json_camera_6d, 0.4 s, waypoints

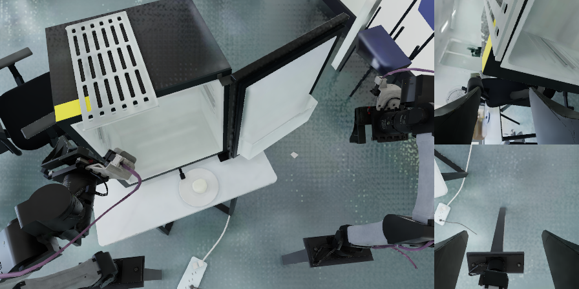R 452 -23 751, -5 -1 100, 100 -7 5, 87. L -308 5 541, -12 -84 53, 41 45 79, 57. Camera 965, 0 -47 -88
{"right": {"position": [0.452, -0.023, 0.751], "rotation": [-0.069, -0.997, -0.018, 0.996, -0.070, 0.050], "gripper": 0.087}, "left": {"position": [-0.308, 0.005, 0.541], "rotation": [0.905, -0.312, -0.291, 0.410, 0.449, 0.794], "gripper": 0.057}}

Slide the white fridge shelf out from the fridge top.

{"right": {"position": [0.452, -0.023, 0.751], "rotation": [-0.069, -0.997, -0.018, 0.996, -0.070, 0.050], "gripper": 0.087}, "left": {"position": [-0.208, -0.013, 0.528], "rotation": [0.991, -0.125, 0.050, 0.013, 0.461, 0.887], "gripper": 0.048}}
